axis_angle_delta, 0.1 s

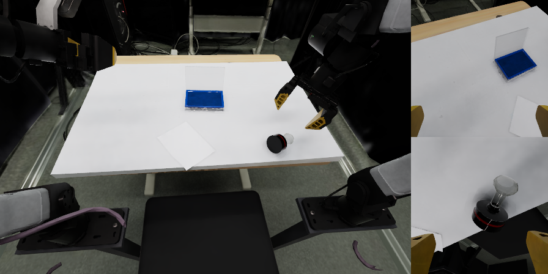R 223 -220 109, -7 30 -95, -66 -73 -18, 79. L 307 254 233, 66 -52 -55, -52 -84 17, 94. Camera -100 48 462, 59 -7 -80, -7 -100 3

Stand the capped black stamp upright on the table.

right position: -0.9 -0.8 -1.5; rotation: 0.09 0.58 -0.81 19.2; gripper: 7.9
